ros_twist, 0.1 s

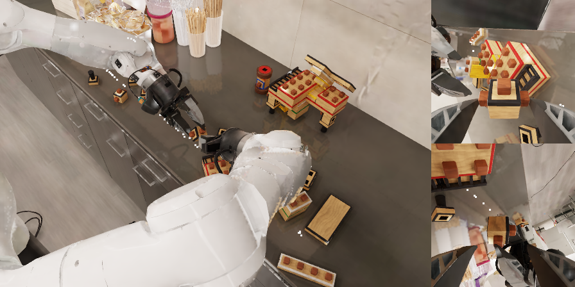R 494 -40 145, 5 85 -53, -90 27 35, 54. L 502 21 112, 10 -85 -52, -18 50 -84, 53. Camera 133 -458 807, 42 46 -78, 74 -67 0

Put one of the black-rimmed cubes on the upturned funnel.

right_twist: {linear: {x: 0.000, y: 0.000, z: 0.000}, angular: {x: 0.00, y: 0.00, z: 0.00}}
right_gripper: {position: 0.055}
left_twist: {linear: {x: 0.004, y: -0.002, z: 0.001}, angular: {x: 0.00, y: 0.00, z: 0.00}}
left_gripper: {position: 0.013}
